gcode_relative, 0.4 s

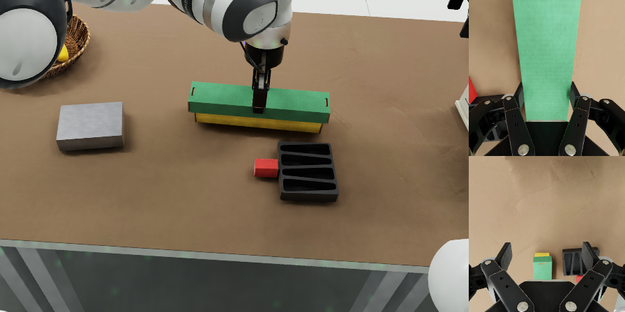R 472 -405 289, -1 0 -100, -100 6 1, 87. L 504 -77 63, 6 -1 -100, 100 -6 6, 64. Camera -246 -17 721, 66 -1 -75, 3 -100 4

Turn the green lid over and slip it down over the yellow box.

T1 G91 G1 X0.0 Y0.0 Z0.0 A0.0 B0.0 C0.0 S87.6
T2 G91 G1 X2.6 Y-0.1 Z-6.0 A0.1 B2.3 C-0.4 S24.4
